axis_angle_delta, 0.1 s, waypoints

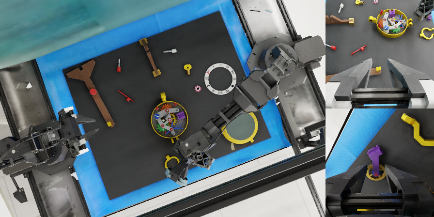R -233 -51 33, -26 -20 -94, 73 61 -33, 27. L 2 248 246, 0 -77 -63, -100 -1 1, 25. Camera -108 43 1361, 7 -2 -100, -35 -94 0

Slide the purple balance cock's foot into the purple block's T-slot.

right position: 0.1 -0.2 -0.2; rotation: -0.89 -0.43 0.16 1.0; gripper: 2.6
left position: 0.0 0.0 0.0; rotation: -0.91 0.22 -0.35 0.2; gripper: 2.5
